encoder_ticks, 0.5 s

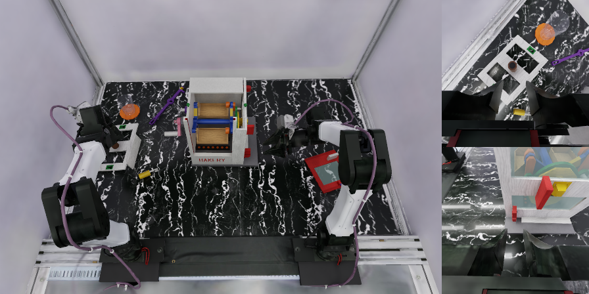R joints 1 109 61 -29 -75 -78, 338 -140 90, 4 97 -25, 100 -3 4, 34. L joints 13 81 52 -16 -12 -24, 354 419 129, 63 37 -68, 62 -77 16, 52. Camera -183 11 959, 52 1 -86, 0 -100 -1
2058,3286,2743,1720,1190,1160,34,2195,2968,2639,1871,1911,1778,52

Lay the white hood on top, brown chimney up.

2058,3285,2736,1724,1190,1162,35,2191,2980,2608,1940,1883,1751,52
